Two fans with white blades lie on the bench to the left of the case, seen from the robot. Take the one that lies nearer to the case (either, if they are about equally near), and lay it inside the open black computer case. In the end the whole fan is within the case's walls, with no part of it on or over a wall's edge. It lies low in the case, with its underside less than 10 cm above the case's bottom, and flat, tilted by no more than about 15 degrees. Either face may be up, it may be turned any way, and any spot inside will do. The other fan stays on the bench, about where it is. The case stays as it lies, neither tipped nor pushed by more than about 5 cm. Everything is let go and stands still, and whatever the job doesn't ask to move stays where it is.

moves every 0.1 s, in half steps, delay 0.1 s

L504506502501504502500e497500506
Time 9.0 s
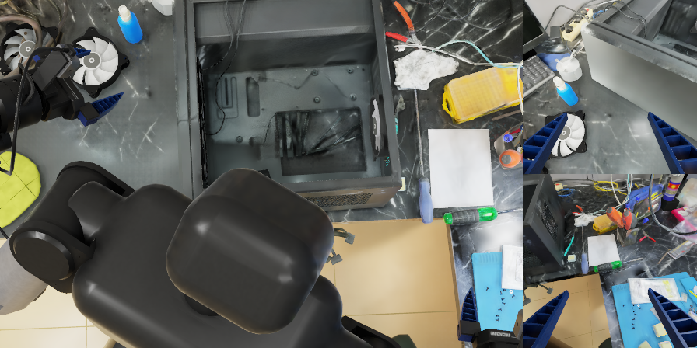C577 R600808268509557582599501488102e539765174 L426813368565558548561496421102e389787274

L510522510501516511500e485496527
L520544519503532521500e473490554
L525562523506546531500e466482577
L517578522505556541500e463474592
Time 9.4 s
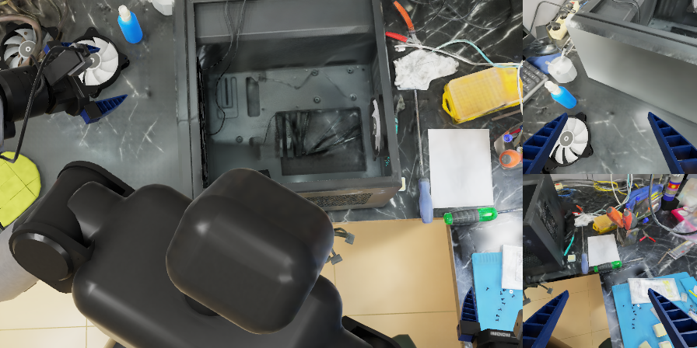C577 R600808268509557582599501488102e539765174 L429821371565567536543507410102e385784283

L498588524504562548500e464462606
L473590525506566554500e468450610
L442584524504566560500e475442606
L415566528503562563500e483436599
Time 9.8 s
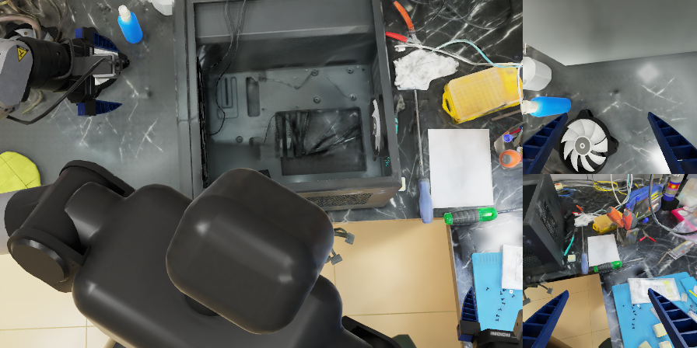C577 R600808268509557582599501488102e539765174 L423839376545588512491518402102e378775303

L393544531501556559500e489434587
L391524530499546551500e496440569
L406508526500532541500e500454548
L441500518500520525500e500472528
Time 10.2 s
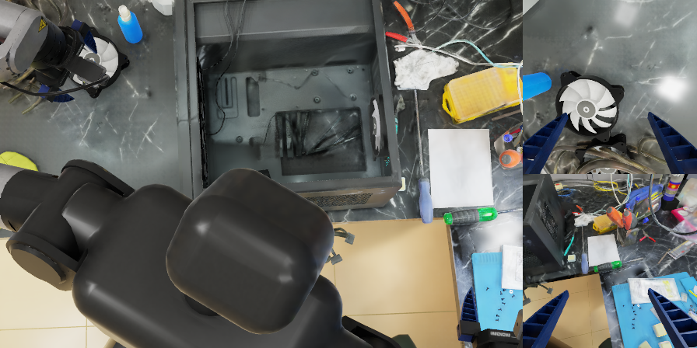C577 R600808268509557582599501488102e539765174 L402845382512599503453508412102e376765317

L476498507499508510500e501488513
L495500503
hold
hold
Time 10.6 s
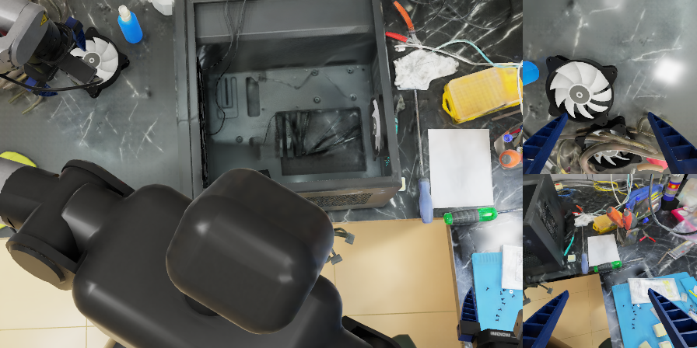C577 R600808268509557582599501488102e539765174 L399845383508600502449506414102e376762320

hold
L496510500499506503460
L496520500499514505460
L497524502499516505460
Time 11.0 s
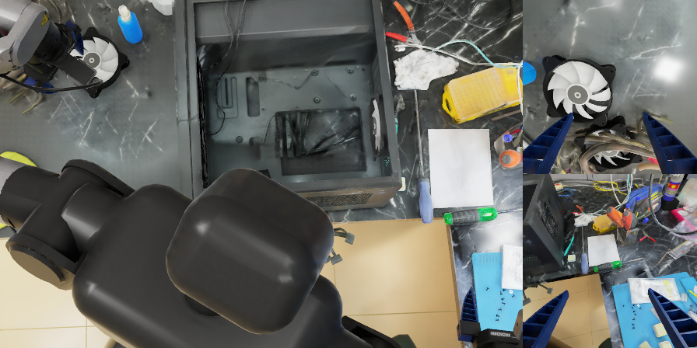C577 R600808268509557582599501488102e539765174 L398847383506600501445504417069e377762321

L498526501499516503460e503482517
L498526501499516503465e501480518
L490524499499518507482
L497524502499518505495
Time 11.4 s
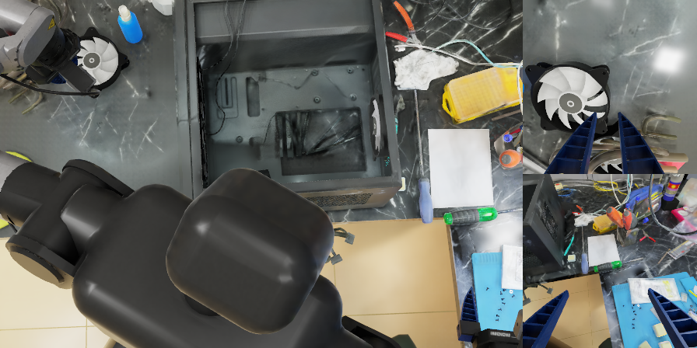C577 R600808268509557582599501488102e539765174 L397852383502600500435502424023e378761324

L498526501499516505500
L500526500499508503500
L502526499e507504508
L503518501e504498507
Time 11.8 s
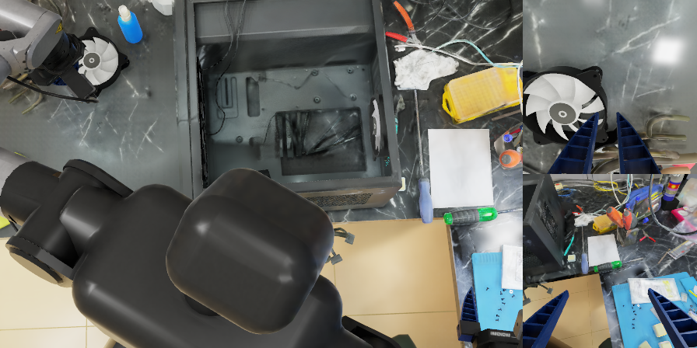C577 R600808268509557582599501488102e539765174 L397858383500600499429500429023e380763325

L500514500
L499514503
L501514502
L503510501
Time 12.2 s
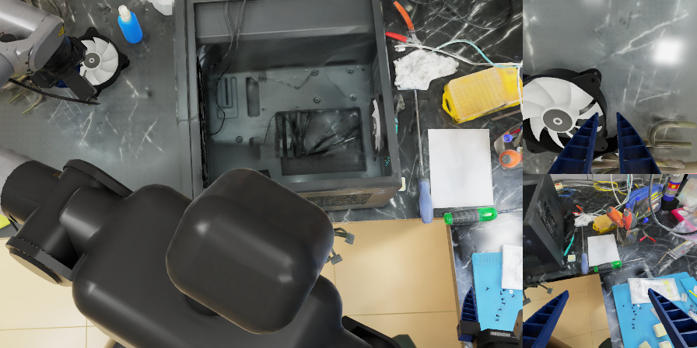C577 R600808268509557582599501488102e539765174 L396860383500600499430499429023e380763326

L503504501502500499478
L503502501500500500478
L500502500500500500492
hold
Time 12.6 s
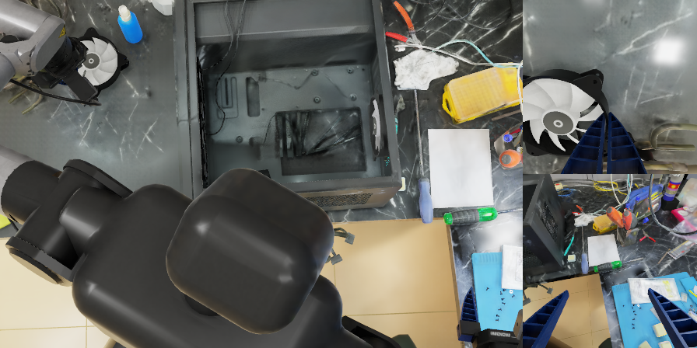C577 R600808268509557582599501488102e539765174 L397861383500600500429500429004e380764326

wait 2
L502488499
L502476499
L499468503
L499468503
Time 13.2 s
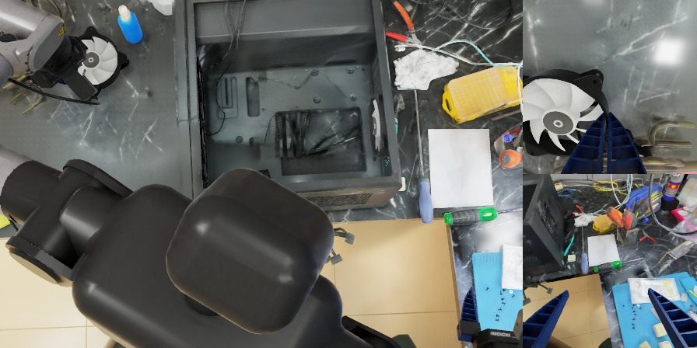C577 R600808268509557582599501488102e539765174 L397857383500600500430500429004e379762326

L498468501
L498480501
L498494501e499486505
Le499490505
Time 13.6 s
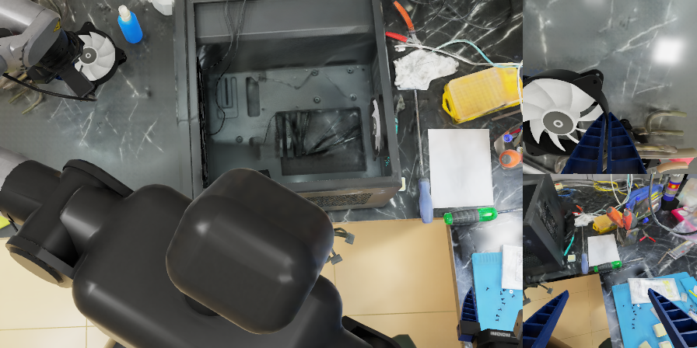C577 R600808268509557582599501488102e539765174 L397854383500600500430500429004e378759326

hold
L502496503
L502496503
L501496502
hold
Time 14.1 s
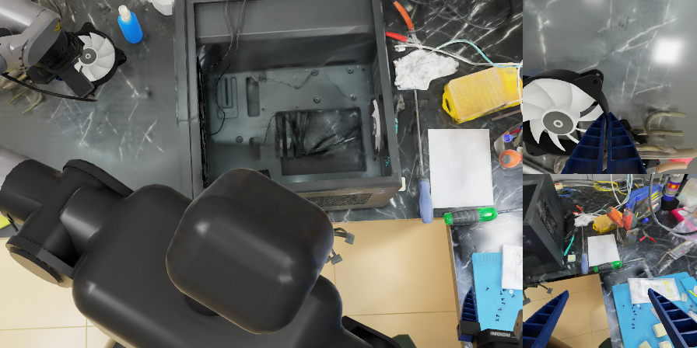C577 R600808268509557582599501488102e539765174 L397854383500600500430500429004e378758326

hold
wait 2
L501496497e499498498
L506484494500494496498e494492494
L510468490500488491498e488484486
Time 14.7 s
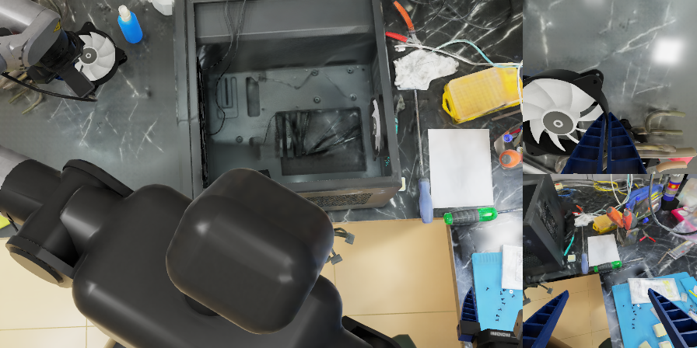C577 R600808268509557582599501488102e539765174 L398852383502600500431501428004e377756325

L513452486500484491498e483474482
L519438480499484489498e481466479
L523426475497484490498e480460477
L527420471495484491498e480454477
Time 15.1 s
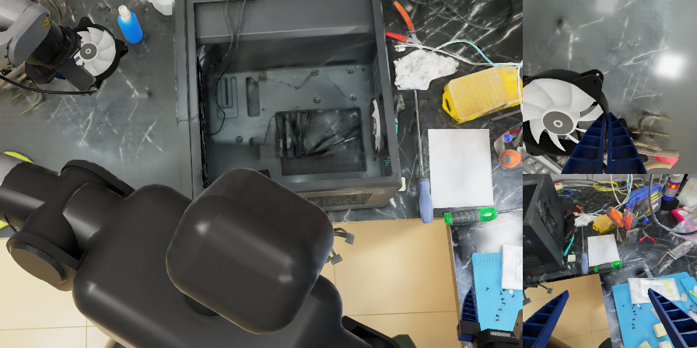C577 R600808268509557582599501488102e539765174 L402840379510600499441505419004e374750321

L533418465495488491498e483450478
L536420459494490494498e485448478
L537426451494492497498e489450481
L536434450492496498498e494454485
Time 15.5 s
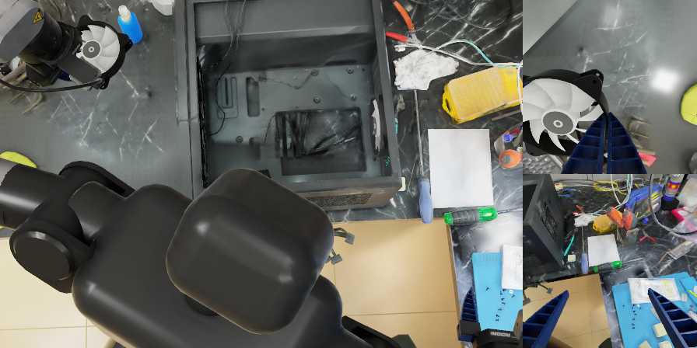C577 R600808268509557582599501488102e539765174 L411823371515599496449504414004e371741317

L531446450491500500498e498458492
L526458457492500502498e500466496
L520470463492500502498e502474499
L510484478e502484499
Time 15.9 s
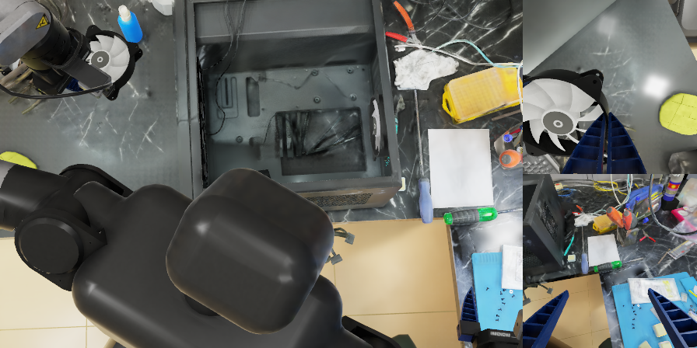C577 R600808268509557582599501488102e539765174 L417813361515598490449499414004e370734316

L502494492e500494500
hold
hold
hold
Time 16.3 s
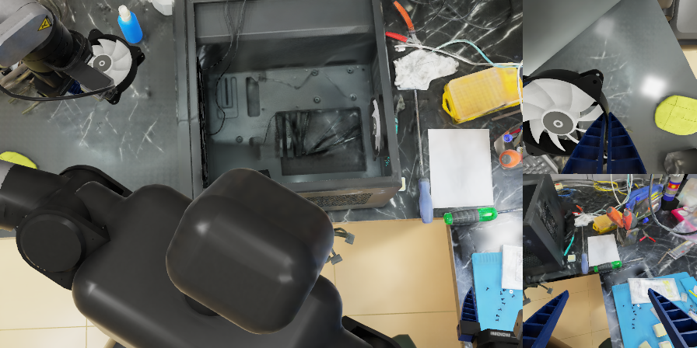C577 R600808268509557582599501488102e539765174 L417813360515598489449498414004e371731317

hold
L502496503501500502498e503494505
L511482515504500507498e510480517
L527466531509502511498e521462536
L548452540513504515498e534446552
L573448539516504516498e550440564
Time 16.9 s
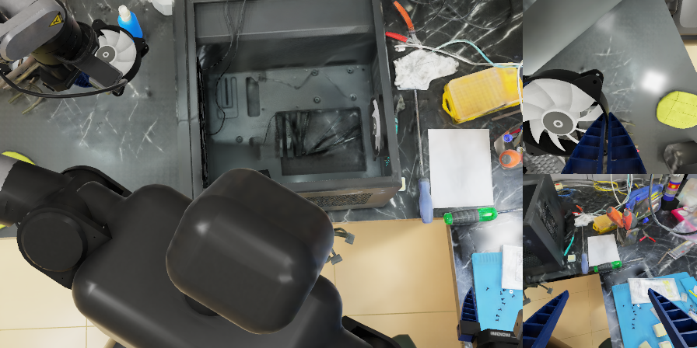C577 R600808268509557582599501488102e539765174 L422806366507600494450499414004e376725323

L599452529515508514498e565440574
L625462509513512511498e581448581
L645476484509516504498e592462581
L656490455504518500498e600476579
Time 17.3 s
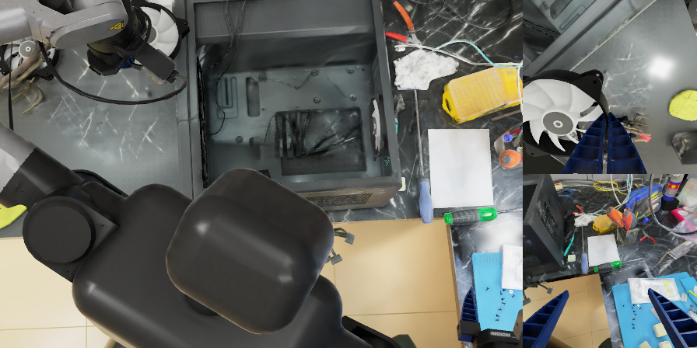C577 R600808268509557582599501488102e539765174 L447798368500600504445503417004e391715338

L653500429498518497498e606492573
L643508407493518492498e602506562
L622510398491516492498e591516551
L597508403489514493498e579520538
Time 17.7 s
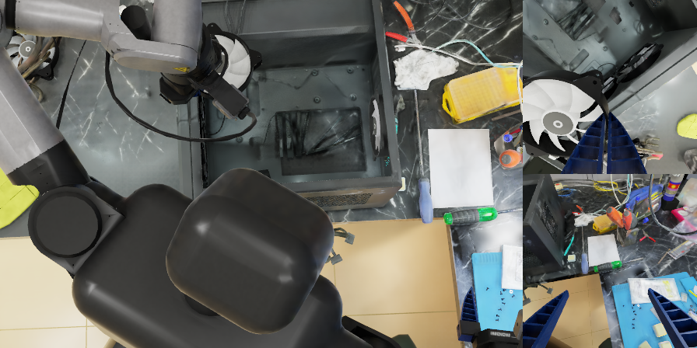C577 R600808268509557582599501488102e539765174 L473799353503600501438503422004e408714350

L570506421489510493498e559518526
L540502449494506494498e533512513
L514500480e513506506
L503500498
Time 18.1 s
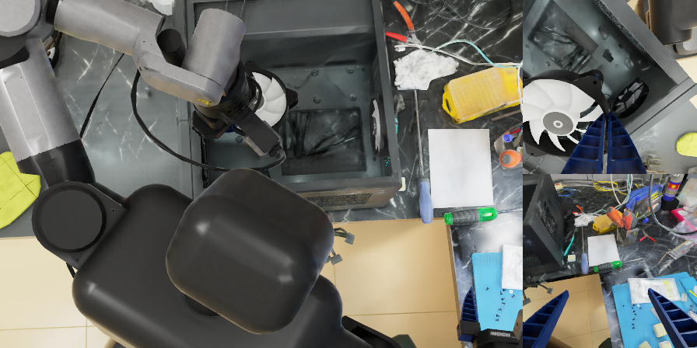C577 R600808268509557582599501488102e539765174 L486799339507600495433501426004e419717355

hold
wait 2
L511520507498494501498e516510507
L535574521498480504498e548534519
L550646531497468506498e583568529
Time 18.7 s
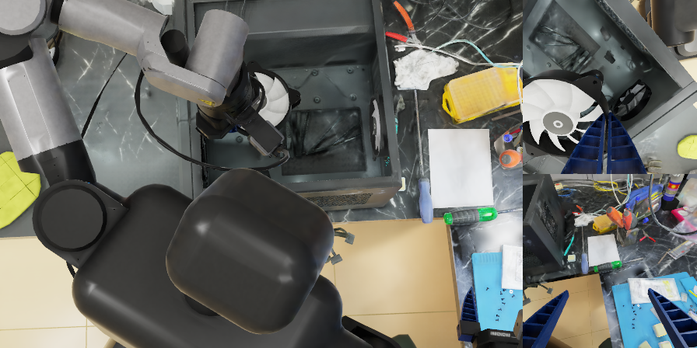C577 R600808268509557582599501488102e539765174 L490806342507600496438501421004e425722357

L542702529499464510498e600596526
L518720515502470512498e599608513
L498694501504482511498e582600499
L490626494505490509498e552568494
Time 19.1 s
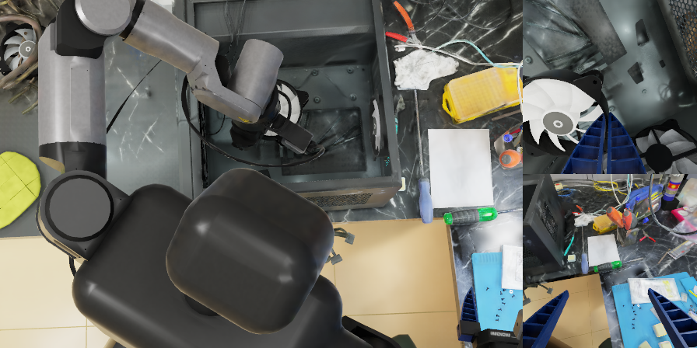C577 R600808268509557582599501488102e539765174 L496846346502600499456500410004e441737360

L493552495e520530495
L499512498
hold
hold
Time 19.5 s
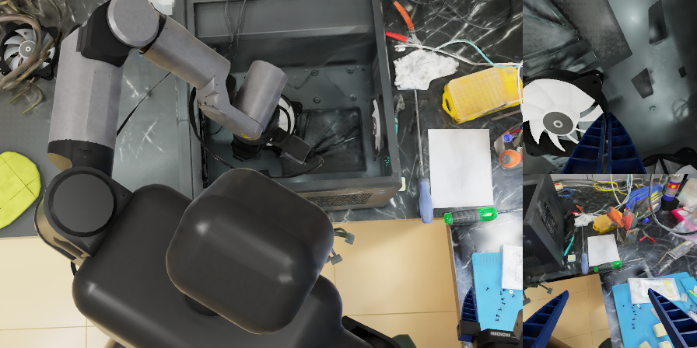C577 R600808268509557582599501488102e539765174 L495853345500600500458500409004e446744360

hold
L501504502
L501506502
L500508500
L499508498
L499508498
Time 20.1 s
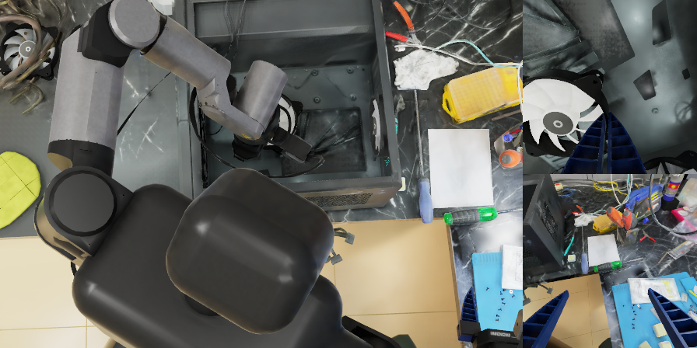C577 R600808268509557582599501488102e539765174 L495854346500600500458500409004e446745360

L499506498e491516500
L500502500498502501522e488516500
L500500500497500499522
L499500503500498500514
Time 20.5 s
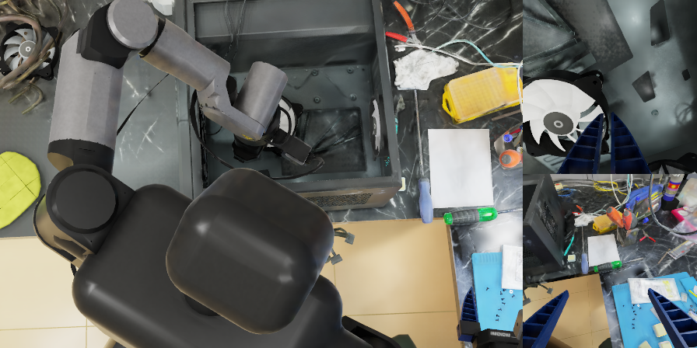C577 R600808268509557582599501488102e539765174 L496855345500600499458500409022e445747359

hold
hold
hold
hold
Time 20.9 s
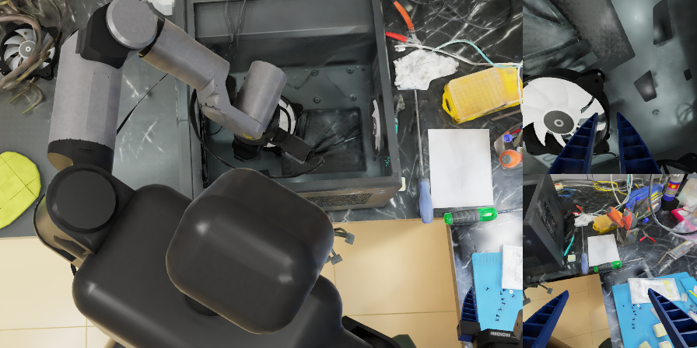C577 R600808268509557582599501488102e539765174 L495855346500600500458500409024e443743360

hold
L510450510501498497500e489472504
L527336528507496492500e463410507
L533250534513500486500e443366500
L523286519514506488500e448388493
L506402506508504493500e475450493
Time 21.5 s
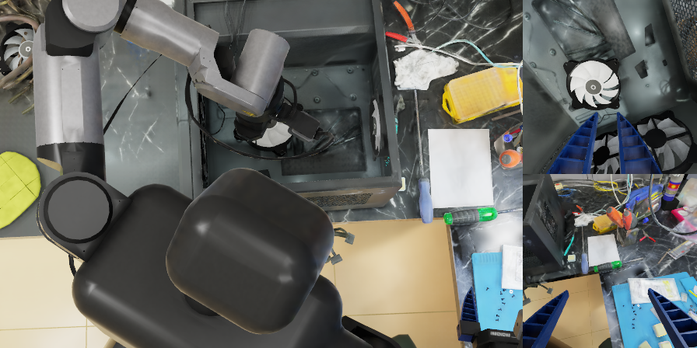C577 R600808268509557582599501488102e539765174 L499817350506600505458507409024e437730360

L500478500
hold
hold
hold
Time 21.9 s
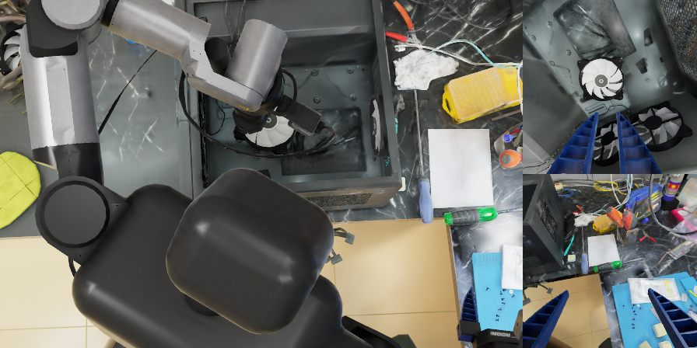C577 R600808268509557582599501488102e539765174 L499814350506600506458508410024e435725359

hold
hold
hold
hold
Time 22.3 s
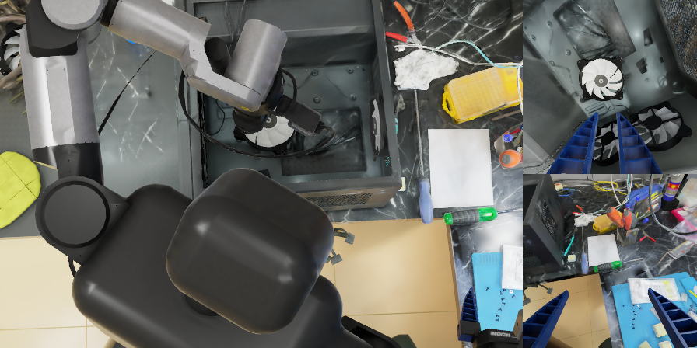C577 R600808268509557582599501488102e539765174 L499814350507600506458508410024e435725359

hold
hold
hold
hold
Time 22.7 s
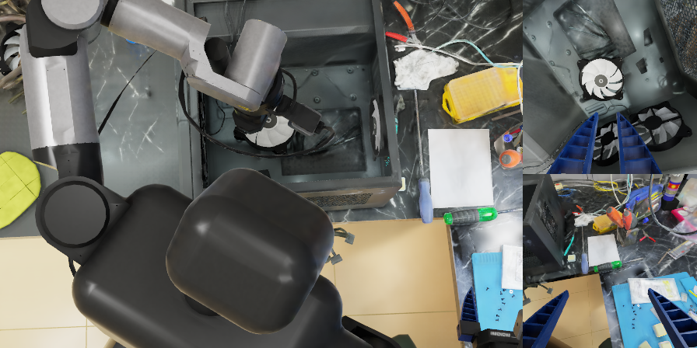C577 R600808268509557582599501488102e539765174 L499814350507600506458508410024e435725359

hold
hold
hold
hold
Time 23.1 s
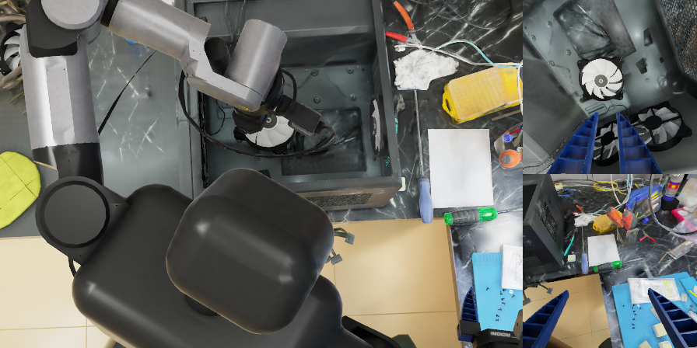C577 R600808268509557582599501488102e539765174 L499814350507600506458508410024e435725359

done
